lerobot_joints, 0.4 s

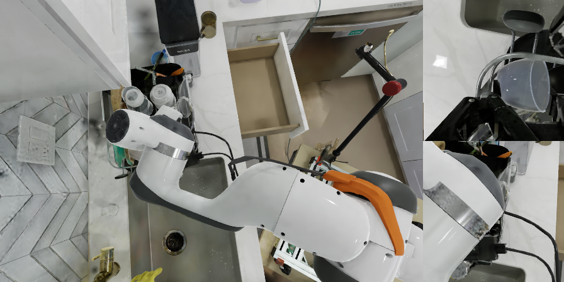R joints 26 23 -24 -90 -2 99 50, 607 20 356, -21 -20 -96, 69 66 -29, 49. Camera 459 101 1070, 10 -19 -98, -89 -47 0
{"j1.pos": 26.3, "j2.pos": 22.7, "j3.pos": -24.2, "j4.pos": -89.6, "j5.pos": -2.0, "j6.pos": 98.7, "j7.pos": 49.8, "grip.pos": 55}

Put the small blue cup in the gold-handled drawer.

{"j1.pos": 25.4, "j2.pos": 21.8, "j3.pos": -24.3, "j4.pos": -81.1, "j5.pos": -2.3, "j6.pos": 89.2, "j7.pos": 48.5, "grip.pos": 11}
